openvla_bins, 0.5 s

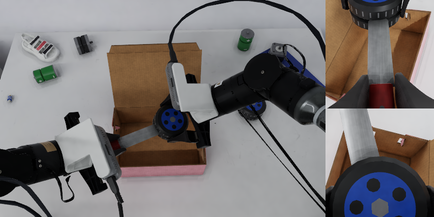R 18 28 602, -69 34 64, -17 -93 31, 70. L -92 71 553, 62 -7 78, 42 87 -26, 21. Camera 706, -2 -49 -87

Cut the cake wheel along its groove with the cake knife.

127 129 126 126 127 128 83 131 126 129 128 129 127 0
